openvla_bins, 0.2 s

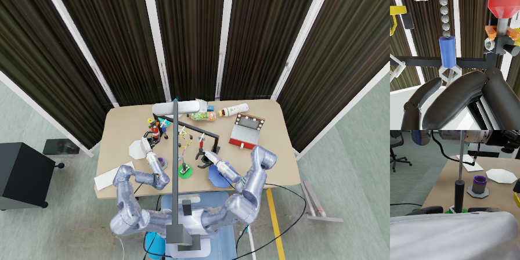R 16 193 1255, -91 36 23, -22 -86 46, 38, tips -11 91 132, -25 117 152, -27 73 96, -43 81 86, -57 79 69. L -235 25 1288, 53 -81 25, -85 -48 22, 35, tips 21 85 125, 44 112 144, 37 72 85, 53 78 76, 67 77 62. Camera 1331, -1 -48 -88

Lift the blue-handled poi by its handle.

128 128 128 128 128 128 110 128 128 128 128 128 128 128 128 128 128 128 128 128 128 128 121 130 123 128 128 128 108 128 128 128 128 128 128 128 128 128 128 128 128 128 128 128
